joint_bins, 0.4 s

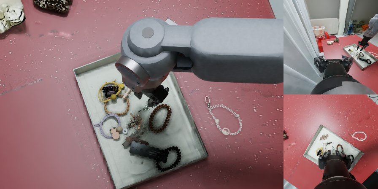R joints -9 68 -57 91 154 30 80, 400 -17 44, 1 0 -100, -79 -62 -1, 25. L joints 129 -71 -74 -136 -27 30 31, 300 345 213, 78 -21 -59, -27 -96 -2, 102. Camera 109 69 1021, 30 -8 -95, -26 -97 0

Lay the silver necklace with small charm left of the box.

118 131 129 119 121 123 123 65 128 128 128 128 128 128 128 255
